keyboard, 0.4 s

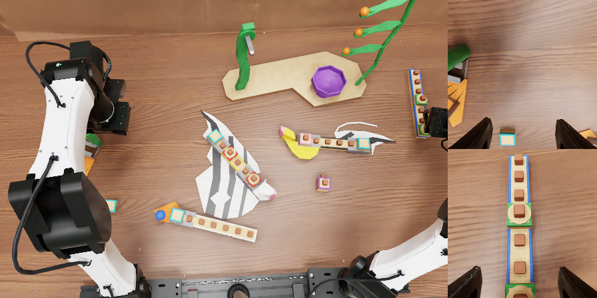R 563 798 389, 8 72 69, 99 -2 -10, 56. L -262 735 319, -1 100 2, 100 1 -5, 47. Camera 888, 0 94 34, 100 0 0

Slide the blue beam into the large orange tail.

R> f18 x1 L> a57 f1 w15 e7 x1
